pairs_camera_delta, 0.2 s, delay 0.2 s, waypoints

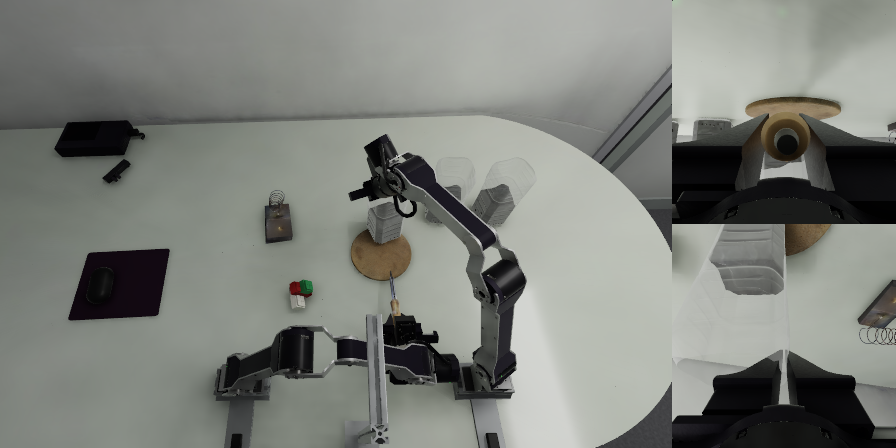R 96 -87 941, -17 2 98, -93 31 -17, 2. L 155 239 932, 0 -36 93, -100 4 1, 24. Camera 989, -2 -51 -86

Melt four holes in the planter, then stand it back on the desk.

R: position x=+5 y=-46 z=+5 rotation rx=+3.2 ry=-4.4 rz=-5.0 grip=-2 | L: position x=+1 y=+5 z=-1 rotation rx=-0.7 ry=+0.3 rz=+0.7 grip=-24
